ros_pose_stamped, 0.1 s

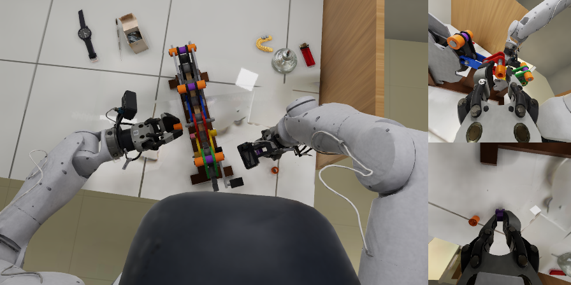R 383 -106 40, -16 31 -94, 88 47 0, 12. L 382 133 203, 36 -93 1, -81 -31 50, 23. Camera 177 14 1030, 21 2 -98, 11 -99 0
right_pose: {position: {x: 0.3829, y: -0.1060, z: 0.0398}, orientation: {x: -0.505, y: -0.845, z: -0.091, w: 0.151}}
right_gripper: {position: 0.0119}
left_pose: {position: {x: 0.3824, y: 0.1325, z: 0.2027}, orientation: {x: 0.663, y: -0.233, z: 0.463, w: 0.540}}
left_gripper: {position: 0.0228}

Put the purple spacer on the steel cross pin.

right_pose: {position: {x: 0.3813, y: -0.1050, z: 0.0474}, orientation: {x: -0.505, y: -0.845, z: -0.091, w: 0.152}}
right_gripper: {position: 0.0000}
left_pose: {position: {x: 0.3822, y: 0.1323, z: 0.2029}, orientation: {x: 0.663, y: -0.233, z: 0.463, w: 0.540}}
left_gripper: {position: 0.0000}
